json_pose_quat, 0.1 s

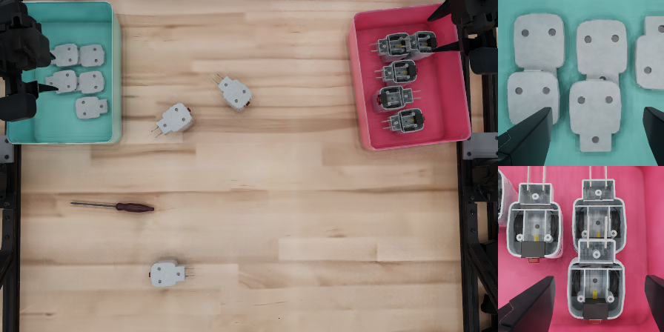R 245 -340 91, -5 44 -90, 99 12 0, 51. L 190 338 63, 3 -31 -95, -100 -10 0, 52. Camera -3 3 700, 4 -2 -100, -1 -100 2
{"right": {"position": [0.245, -0.340, 0.091], "rotation": [0.168, -0.645, -0.730, -0.152], "gripper": 0.051}, "left": {"position": [0.190, 0.338, 0.063], "rotation": [0.107, 0.732, -0.662, 0.117], "gripper": 0.052}}

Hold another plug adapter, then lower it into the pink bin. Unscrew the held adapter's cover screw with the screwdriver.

{"right": {"position": [0.239, -0.326, 0.130], "rotation": [0.170, -0.658, -0.715, -0.166], "gripper": 0.050}, "left": {"position": [0.183, 0.336, 0.108], "rotation": [0.105, 0.732, -0.663, 0.117]}}
